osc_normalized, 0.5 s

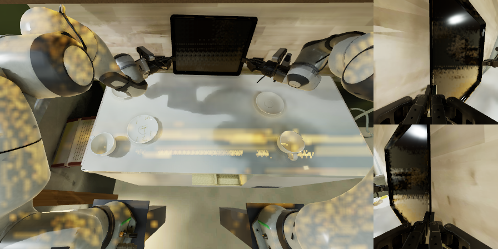R 780 -281 109, 61 78 -14, 75 -63 -20, 5. L 780 116 117, 60 -79 -15, -77 -62 17, 5. Camera 84 19 709, 44 2 -90, 2 -100 -1

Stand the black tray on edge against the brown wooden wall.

[0.003, 0.001, 0.002, 0.008, 0.001, 0.008, 1.00, 0.003, 0.003, -0.004, 0.001, 0.002, -0.006, 1.00]
